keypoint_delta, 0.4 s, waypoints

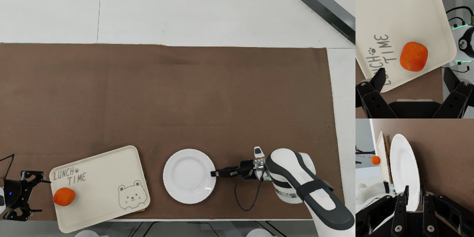R 172 829 -101, -85 50 -15, 50 86 6, 27. L -454 723 -165, 29 92 -28, -8 -26 -96, 88. Camera 872, 2 99 16, 100 -2 0

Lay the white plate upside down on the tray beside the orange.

R490514501501502505496495505 L493491510500499500496501490
